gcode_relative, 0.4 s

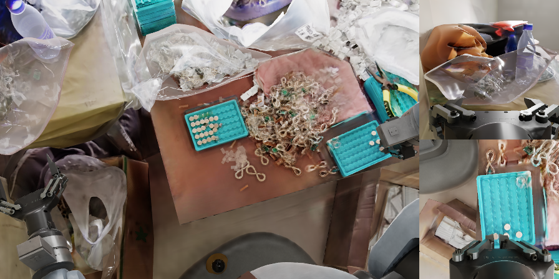R 145 -473 34, 0 0 -100, 96 -27 0, 9. L 536 212 153, 95 -14 -28, -15 -99 -1, 103. Camera 168 -2 1117, 20 -13 -97, -56 -83 0

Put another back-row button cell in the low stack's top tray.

T1 G91 G1 X-0.8 Y0.3 Z11.6 A0.2 B0.1 C-0.1 S24.2
